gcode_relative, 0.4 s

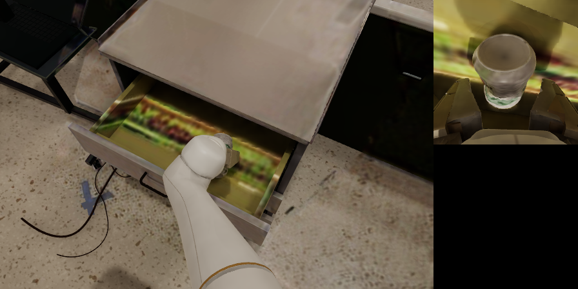R 633 -45 612, 57 10 -82, -28 96 -8, 87. Camera 279 -222 1330, 45 23 -86, 45 -89 0

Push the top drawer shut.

G91 G1 X-14.8 Y-2.2 Z19.2 A0.0 B0.0 C0.0 S87.7
